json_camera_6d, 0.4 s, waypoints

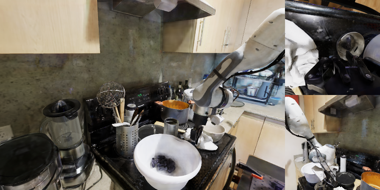R 281 259 780, -15 97 16, -61 4 -79, 28. Camera 548, 3 -95 -31
{"arm": {"position": [0.281, 0.259, 0.780], "rotation": [0.775, 0.221, -0.593, -0.614, 0.037, -0.789], "gripper": 0.028}}

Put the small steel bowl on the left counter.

{"arm": {"position": [0.278, 0.305, 0.790], "rotation": [0.809, 0.204, -0.552, -0.572, 0.052, -0.819], "gripper": 0.027}}
